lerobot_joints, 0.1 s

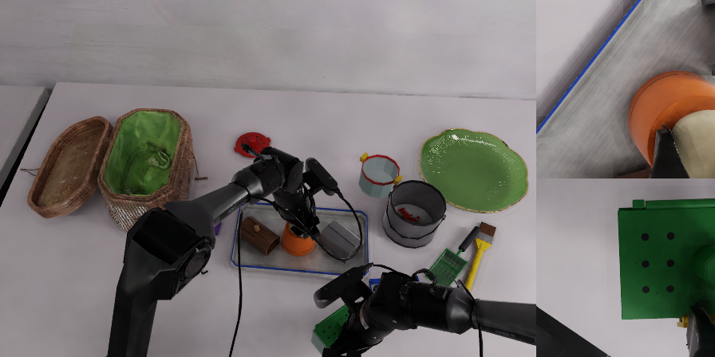R joints 62 82 -45 -5 48 28, 134 -76 77, 13 10 -99, 62 -79 0, 10. L joints -32 116 -90 -6 55 23, 367 25 71, 14 -20 -97, -82 -57 0, 43. Camera -217 56 957, 62 4 -78, 6 -100 0
{"right_j1.pos": 61.7, "right_j2.pos": 82.3, "right_j3.pos": -44.9, "right_j4.pos": -5.4, "right_j5.pos": 48.2, "right_j6.pos": 28.1, "right_grip.pos": 11, "left_j1.pos": -32.2, "left_j2.pos": 115.9, "left_j3.pos": -90.4, "left_j4.pos": -5.8, "left_j5.pos": 54.8, "left_j6.pos": 23.5, "left_grip.pos": 43}

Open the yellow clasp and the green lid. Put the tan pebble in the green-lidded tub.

{"right_j1.pos": 61.3, "right_j2.pos": 83.0, "right_j3.pos": -45.9, "right_j4.pos": -4.0, "right_j5.pos": 50.0, "right_j6.pos": 26.4, "right_grip.pos": 0, "left_j1.pos": -32.2, "left_j2.pos": 115.9, "left_j3.pos": -90.4, "left_j4.pos": -5.8, "left_j5.pos": 54.8, "left_j6.pos": 23.5, "left_grip.pos": 0}
